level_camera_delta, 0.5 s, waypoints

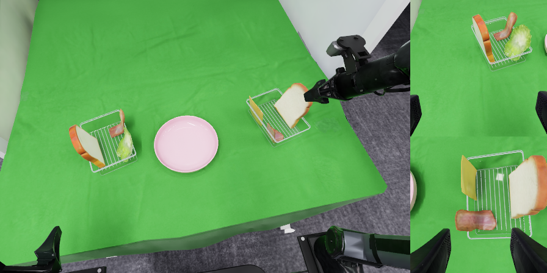R 278 455 382, -36 84 40, 90 20 39, 50. L -320 441 48, -17 53 83, 99 6 16, 100. Camera 692, 0 87 50, 100 0 0

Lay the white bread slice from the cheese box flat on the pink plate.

R549592590494500508499
